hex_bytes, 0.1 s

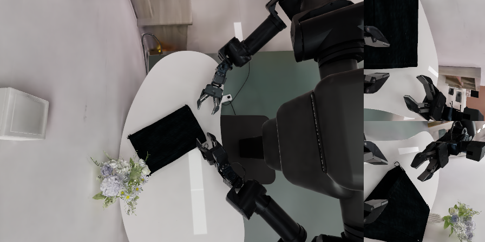R 116 791 194, -34 33 -88, -94 -1 35, 65. L 101 781 60, -43 46 78, 88 0 48, 49. Camera 894, 0 98 18, 100 0 0

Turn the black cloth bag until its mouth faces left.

80F8057FE8AE7F97E468D7ED7D278E7EC84880576B
